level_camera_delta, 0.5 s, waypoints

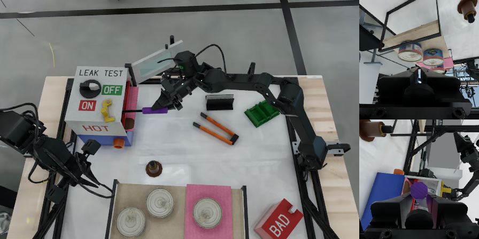R -87 852 449, -80 22 -56, -15 -98 -16, 22. L -236 767 172, 60 71 -36, 49 2 87, 0. Camera 1034, -1 90 43, 100 1 0

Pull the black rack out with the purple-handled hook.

R618500496500500500478 L500500500
